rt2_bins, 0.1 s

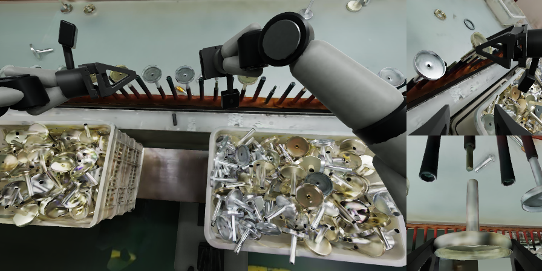R 620 -2 255, 55 20 -81, -25 97 6, 63. L 536 204 319, 46 -82 -33, -53 -55 65, 37. Base. Camera 290 -9 651, 30 8 -95, 7 -100 -7

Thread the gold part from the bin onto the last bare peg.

0 128 129 126 128 128 129 127 128 128 128 128 128 128 148 128 128 128
